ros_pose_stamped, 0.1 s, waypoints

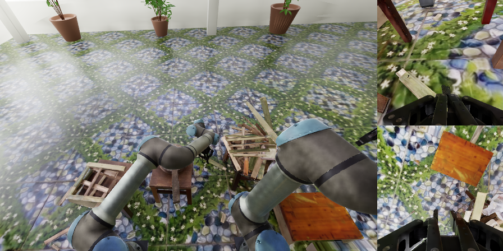R 359 -764 531, 16 7 -99, -35 94 1, 25. L 598 -140 20, -67 -17 -72, -7 98 -17, 1. Camera -84 -8 1150, 69 0 -73, -3 -100 -3
right_pose: {position: {x: 0.3591, y: -0.7640, z: 0.5310}, orientation: {x: -0.176, y: 0.981, z: 0.020, w: 0.084}}
right_gripper: {position: 0.0245}
left_pose: {position: {x: 0.5984, y: -0.1400, z: 0.0196}, orientation: {x: 0.000, y: -0.928, z: 0.094, w: 0.361}}
left_gripper: {position: 0.0007}

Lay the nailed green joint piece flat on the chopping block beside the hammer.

right_pose: {position: {x: 0.3591, y: -0.7642, z: 0.5310}, orientation: {x: -0.175, y: 0.981, z: 0.020, w: 0.084}}
right_gripper: {position: 0.0249}
left_pose: {position: {x: 0.6203, y: -0.1493, z: 0.0195}, orientation: {x: -0.001, y: -0.927, z: 0.094, w: 0.364}}
left_gripper: {position: 0.0003}
